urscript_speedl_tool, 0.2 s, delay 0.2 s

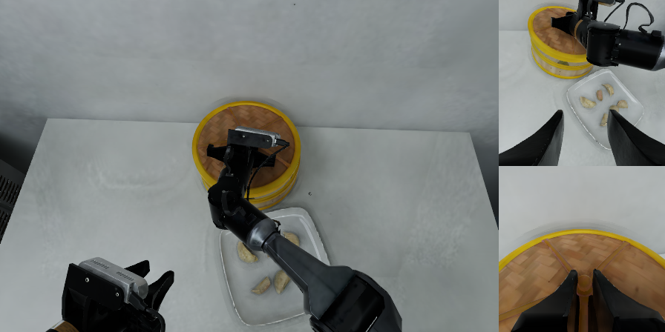R -10 627 374, 16 43 89, 98 1 -18, 15. L -143 500 59, 46 63 63, 88 -27 -38, 40. Camera 777, 0 90 43, 100 1 0

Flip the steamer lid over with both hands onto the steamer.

speedl(in_tool([-0.059, -0.005, 0.016, 0.00, 0.03, -0.06]), a=5) # right
rq_move(255) # right
speedl(in_tool([0.000, 0.000, 0.000, 0.00, 0.00, 0.00]), a=5) # left
rq_move(156) # left
